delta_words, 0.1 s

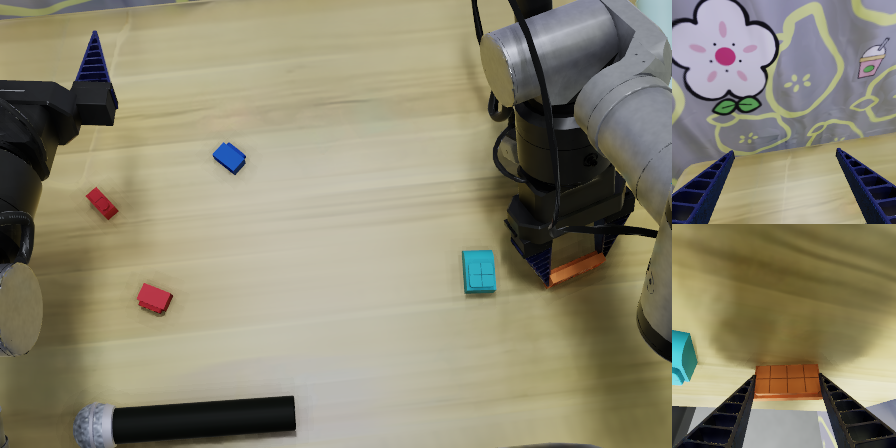R 257 873 195, 19 88 -44, 92 0 40, 63. L -270 667 359, 4 28 96, 100 -1 -4, 103. Camera 892, 0 96 27, 100 0 0

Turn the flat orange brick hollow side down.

R left 7 up 11 away 1 tipaway 2 tipleft 1 close 41
